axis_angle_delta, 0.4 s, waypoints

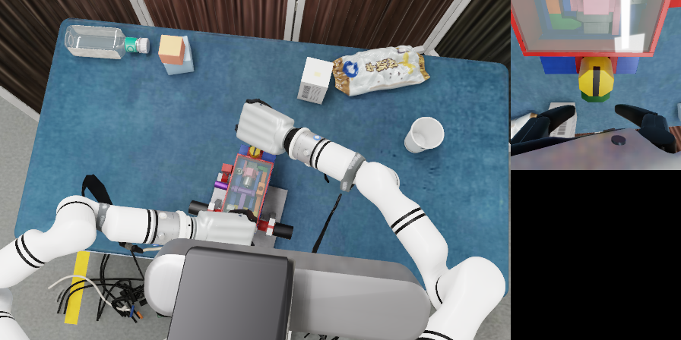R 498 5 145, 32 -4 -95, 13 99 0, 43, tips -10 68 130, -9 131 136, -15 88 81, -33 87 76, -52 92 73. L 266 36 166, 22 -4 -97, -11 -99 1, 23, tips -7 75 137, -5 122 143, 6 89 89, 23 90 84, 42 97 82. Camera 197 -20 1105, 21 3 -98, 13 -99 0

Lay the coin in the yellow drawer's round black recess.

right position: 0.0 0.0 0.0; rotation: -0.25 -0.69 -0.68 0.2; gripper: 4.9; thumb: 0.0 0.0 0.0; index: 0.0 0.0 0.0; ring: 0.0 0.0 0.0
left position: -0.1 0.0 -0.8; rotation: -0.61 0.64 0.47 0.2; gripper: 0.0; thumb: 0.0 0.0 0.0; index: 0.0 0.0 0.0
